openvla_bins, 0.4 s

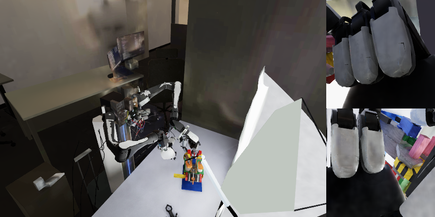R 80 271 1372, 71 -16 68, -7 -99 -15, 89, tips 28 131 77, 32 16 84, 22 77 10, 38 76 -3, 52 74 -17. L 185 319 1357, -16 88 -44, 98 17 -2, 16, tips 33 -90 73, 34 -47 74, 21 -71 12, 35 -70 -1, 51 -70 -13. Camera 1092, 0 -85 -53

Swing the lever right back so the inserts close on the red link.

128 128 128 128 128 128 253 128 128 128 128 128 128 128 128 128 128 128 128 128 128 128 127 129 129 128 128 128 0 128 128 128 128 128 128 128 128 128 128 128 128 128 128 128
